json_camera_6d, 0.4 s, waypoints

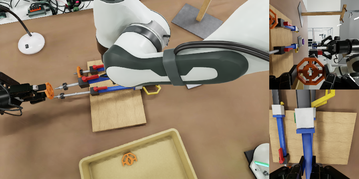R -83 -56 655, -11 38 92, 23 91 -35, 18. L -324 2 644, 97 -24 9, 0 -35 -94, 60. Camera 778, 0 -36 -93
{"right": {"position": [-0.083, -0.056, 0.655], "rotation": [0.966, -0.174, 0.191, 0.233, 0.907, -0.351], "gripper": 0.018}, "left": {"position": [-0.324, 0.002, 0.644], "rotation": [-0.251, -0.905, 0.344, -0.002, -0.354, -0.935], "gripper": 0.060}}

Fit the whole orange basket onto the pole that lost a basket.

{"right": {"position": [-0.080, -0.045, 0.659], "rotation": [0.966, -0.175, 0.190, 0.233, 0.907, -0.351], "gripper": 0.000}, "left": {"position": [-0.332, 0.004, 0.642], "rotation": [-0.233, -0.908, 0.349, 0.002, -0.359, -0.933], "gripper": 0.019}}
